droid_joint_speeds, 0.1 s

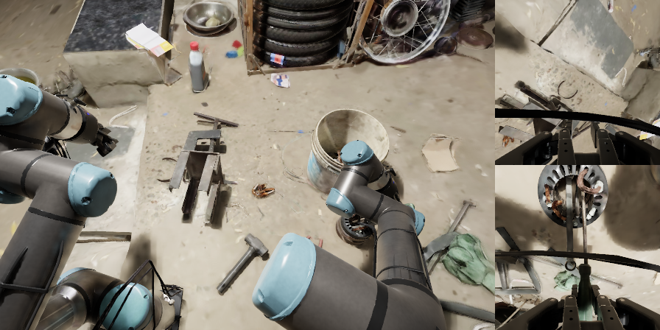R joints 58 -105 140 -140 -131 67, 282 -509 195, -18 -66 -73, 97 -26 0, 23. L joints 73 -126 111 -103 -82 38, 377 342 437, 49 -1 -87, 70 60 39, 30. Camera -88 -15 989, 56 -1 -83, -1 -100 1

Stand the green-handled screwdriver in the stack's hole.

[-0.01, -0.01, -0.02, 0.01, 0.00, -0.01, 0.48, 0.00, 0.00, 0.00, 0.00, 0.00, 0.00, 0.66]
